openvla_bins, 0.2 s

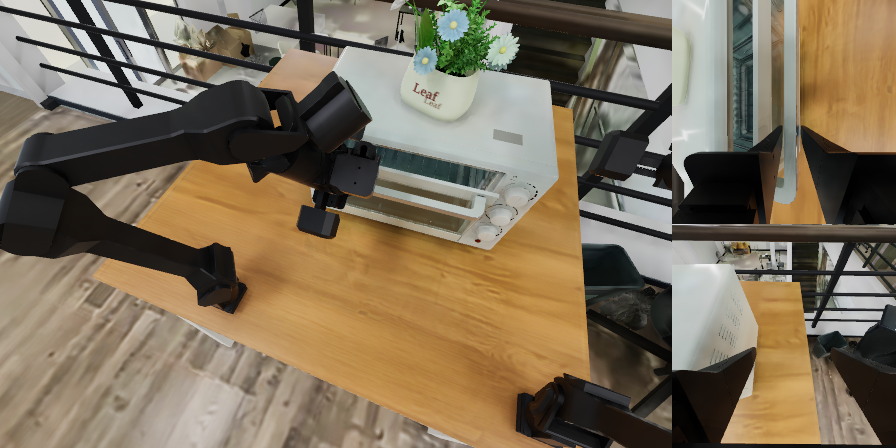R 473 -88 468, 27 -24 93, 93 30 -20, 86. L 25 -67 514, 47 10 88, -26 96 4, 20. Camera 636, 0 -53 -85

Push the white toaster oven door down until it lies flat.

128 128 128 128 128 128 255 120 155 127 124 126 129 60
